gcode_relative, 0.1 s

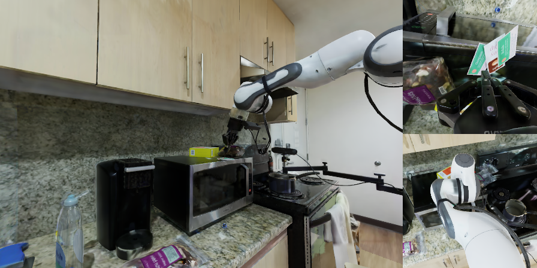R 607 -266 303, 38 -9 -92, 23 97 0, 0. Camera 327 539 353, 47 -88 4, -88 -47 0

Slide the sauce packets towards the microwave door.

G91 G1 X4.4 Y-2.4 Z-9.8 A0.2 B1.0 C1.7 S0.4
